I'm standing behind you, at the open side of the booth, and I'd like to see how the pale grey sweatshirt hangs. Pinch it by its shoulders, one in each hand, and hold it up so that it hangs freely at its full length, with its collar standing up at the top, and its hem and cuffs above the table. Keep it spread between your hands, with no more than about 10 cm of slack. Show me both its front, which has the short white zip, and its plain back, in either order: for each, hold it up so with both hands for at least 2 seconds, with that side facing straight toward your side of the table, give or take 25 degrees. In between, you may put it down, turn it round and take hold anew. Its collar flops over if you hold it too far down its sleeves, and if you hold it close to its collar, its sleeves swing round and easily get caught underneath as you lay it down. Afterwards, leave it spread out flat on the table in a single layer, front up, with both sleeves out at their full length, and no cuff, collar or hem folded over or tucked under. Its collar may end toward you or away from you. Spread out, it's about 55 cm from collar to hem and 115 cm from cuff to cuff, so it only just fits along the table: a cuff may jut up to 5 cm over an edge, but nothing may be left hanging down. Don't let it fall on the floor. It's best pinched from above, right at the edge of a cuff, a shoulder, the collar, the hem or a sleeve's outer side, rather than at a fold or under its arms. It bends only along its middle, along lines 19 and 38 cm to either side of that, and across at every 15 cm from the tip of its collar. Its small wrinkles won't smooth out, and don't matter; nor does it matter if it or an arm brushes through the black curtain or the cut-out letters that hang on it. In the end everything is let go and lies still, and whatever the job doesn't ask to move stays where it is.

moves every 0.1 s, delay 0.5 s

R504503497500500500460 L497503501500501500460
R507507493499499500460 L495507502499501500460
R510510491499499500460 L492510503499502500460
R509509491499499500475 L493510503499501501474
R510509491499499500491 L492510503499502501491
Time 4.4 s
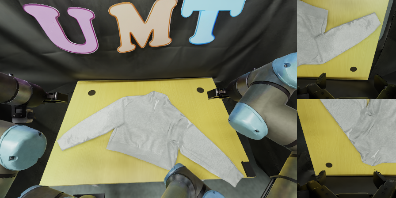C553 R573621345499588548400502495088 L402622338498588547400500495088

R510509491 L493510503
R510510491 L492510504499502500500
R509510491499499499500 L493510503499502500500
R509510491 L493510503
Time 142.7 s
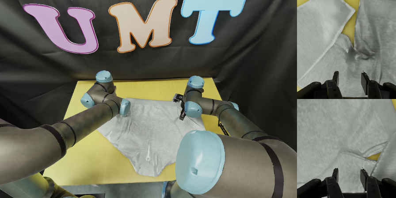C553 R554704369500600500548500588044 L442705377500600498600500497044

R500500511500504500500 L499500510500504500500
R500500513500505500500 L499501511500505500500
R500500517500506500500 L500501515500507500500
R500500517500505500500 L499501514500506500500
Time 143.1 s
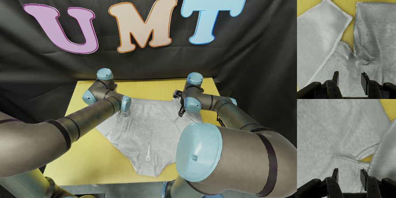C553 R554704375500600500554500584044 L442705382500600498599500489044

R500500516500505500500 L499500514500506500500
R500500517500506500500 L499500514500506500500
R500500515500506500500 L499501513500506500500
R500501515500506500500 L499502513501506500500
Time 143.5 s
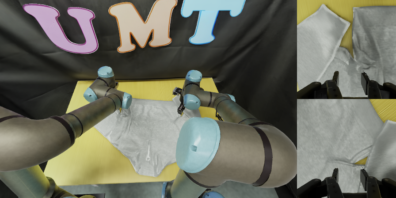C553 R554704380500600500559500581044 L442705386499600498598500483044

R500502515500506500500 L499502513500507500500
R500502516500506500500 L499501514500507500500
R500501515500506500500 L499501513500507500500
R500501513500505500500 L500502511500506500500
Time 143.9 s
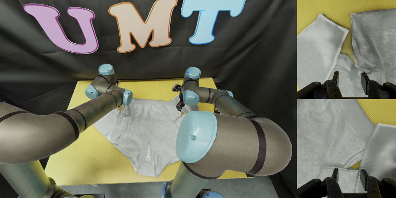C553 R554704386500600501564500577044 L442705391499600498597500475044

R500501512500505500500 L500502510500506500500
R500501511500505500500 L499502510500505500500
R500501508500503500500 L499501507501503500500
R500501507500503500500 L499501506501503500500
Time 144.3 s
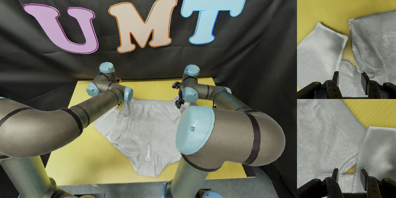C553 R554705391500600501570500572044 L442706395499600498594500467044

R500502506500503500500 L500501506500504500500
R500502508500505500500 L500502506500505500500
R500502507500504500500 L499502506500504500500
R500501507500504500500 L499502505500504500500
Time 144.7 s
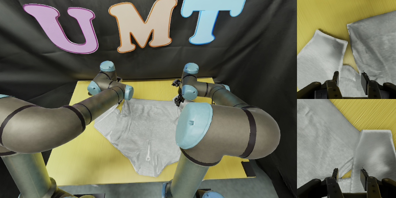C553 R554706395500600501574500567044 L442706398499600498592500460044

R500501505500503500500 L499502505500504500500
R500501505500503500500 L499502505500503500500
R500501504500503500500 L499502504500503500500
R500501505 L499501505
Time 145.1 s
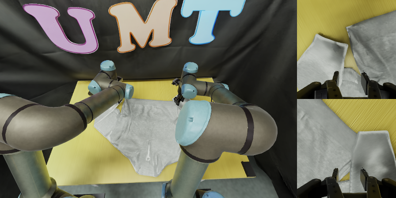C553 R554706398500600501577500564044 L442707400499600499590501456044

R500501504500502500500 L500501504500503500500
R500501504 L499501504
R500500503500502500500 L499501503
R500500503 L499501503500502500500
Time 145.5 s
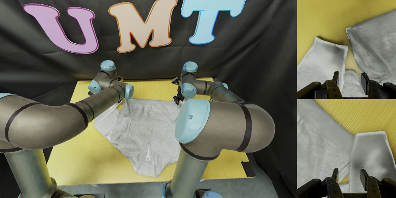C553 R554707400500600501579500561044 L441708402499600499588500452044

R500500503500502500500 L500501503
R500500502 L500501502
R500501502500502500500 L500501502500501500500
R500502501500502500500 L499502502500503500500
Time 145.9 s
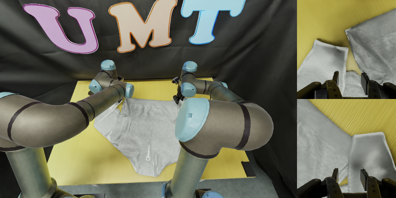C553 R554707401500600501581499559044 L441708403499600499586500449044

R500502502500503500500 L499502502500504500500
R500501502500503499500 L499502503501503500500
R500502502500503499500 L500502502501503500500
R500502502500503500500 L499503502500503500500
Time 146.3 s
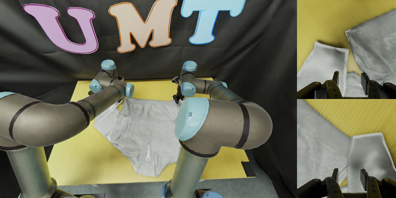C553 R554707402500600501582499557044 L441708404499600499585500448044

R500502503500503500500 L500503501500503500500
R500501502 L500502501
hold
hold
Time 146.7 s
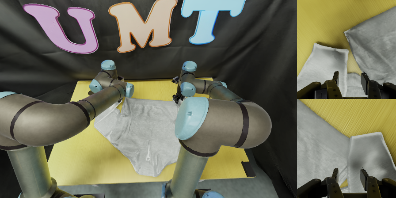C553 R553708402501600501584499554044 L441709404499600499583501444044

hold
R500505500 L499505501
R499510500 L499509501
R498513499 L499513502
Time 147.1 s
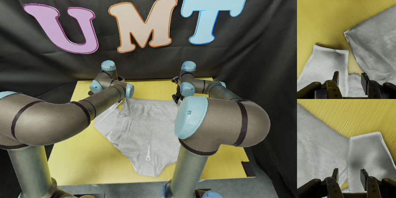C553 R553709403501600501586499552044 L441710404499600499582501442044

R498510499 L499510501
R498509499 L499509501
R498509500499500501500 L498509500
R498511499 L498510501
R498509500 L498509501
R499508500 L499508501
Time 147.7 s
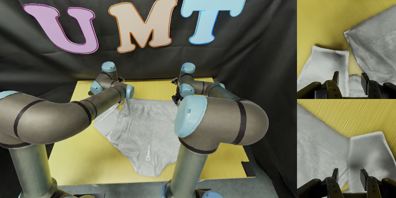C553 R553712403501600501585499552044 L441712405499600500581501442044

R499505500 L499506500
R499506499 L499506500
R500505499 L499505500
R499507499 L499506500500500499500
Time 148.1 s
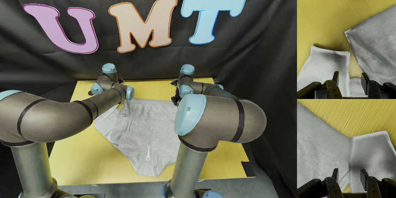C553 R552715403500600500585500552044 L441715405499600500581501442044

R499506500 L499506500
R499506500 L500506500
R500505500 L500505500
R500504500 L500504500
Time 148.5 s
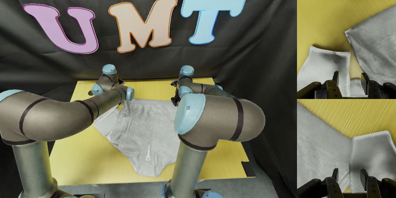C553 R552717403500600500585500552044 L441717405499600500581501442044

R500504500 L500504500
R499503499 L500504500
R499504499 L500504500
R499503499 L500503500
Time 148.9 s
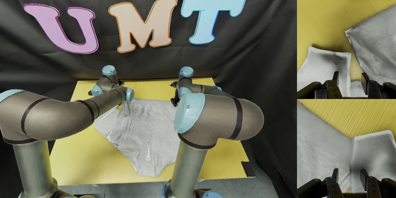C553 R552719403500600500585500552044 L441719406500600500581500442044

R500503500 L500503500
R500502500 L500503500
R500503500 L500503500
R500503500 L500503499
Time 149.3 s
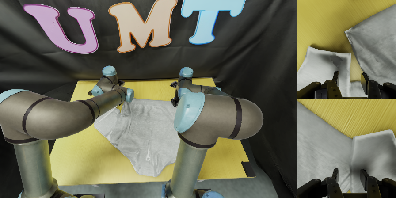C553 R552720402500600500585500552044 L441720406500600500581500442044

R500504500 L499504499
R500504500 L499504499
R500504500 L500504500
R500503500 L500503500
